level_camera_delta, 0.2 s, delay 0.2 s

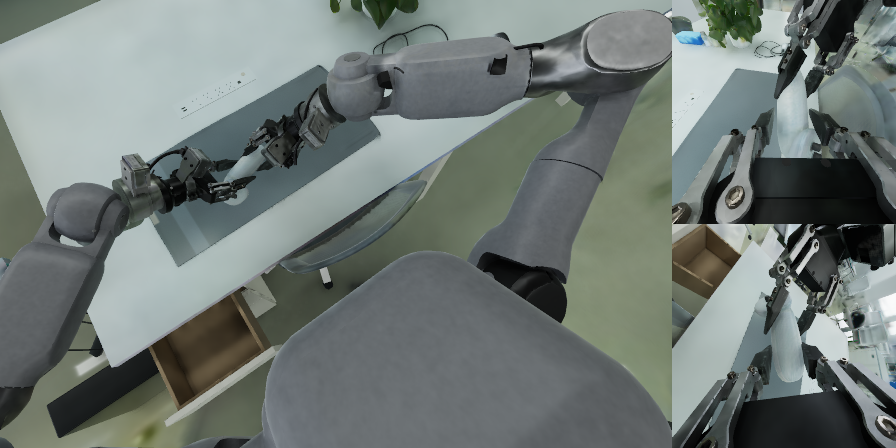R -184 653 356, -73 68 -9, -65 -65 39, 42. L -200 660 337, 65 54 54, 67 -6 -74, 50. Camera 915, 0 95 31, 100 0 0

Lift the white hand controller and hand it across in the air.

R500500500500500500458 L500500501497500503508
